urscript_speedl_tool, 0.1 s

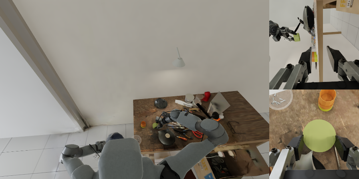R 175 1127 574, -45 88 14, 29 0 96, 55. L -116 1249 465, 97 1 23, -1 100 -1, 29. Camera 1250, -2 72 70, 100 3 0

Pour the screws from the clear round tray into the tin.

speedl(in_tool([0.000, 0.000, 0.000, 0.00, 0.00, 0.00]), a=5) # right
rq_move(153) # right
speedl(in_tool([-0.002, 0.004, -0.019, -0.01, -0.02, -0.01]), a=5) # left
rq_move(184) # left
